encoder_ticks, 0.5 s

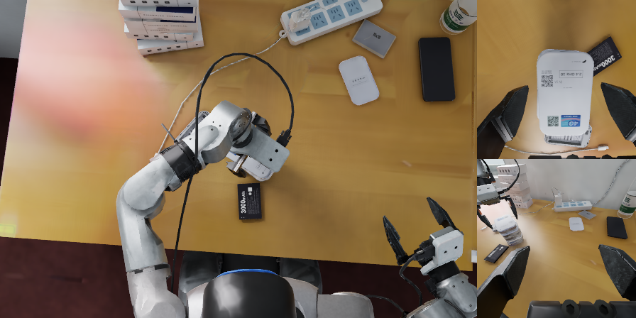R joints 19 -15 -72 -38 21 48 81, 158 -291 181, 90 33 -29, 33 -94 -7, 82. L joints -89 28 -80 24 -20 16 -76, 287 -24 92, -21 -27 -94, -81 58 1, 82. Camera 131 14 1115, 14 0 -99, -4 -100 0
2259,1877,1233,1614,2289,2589,2974,82,1030,2361,1133,2318,1824,2231,1178,82

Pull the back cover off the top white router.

2259,1877,1233,1614,2289,2589,2974,82,1030,2362,1133,2318,1824,2231,1178,51
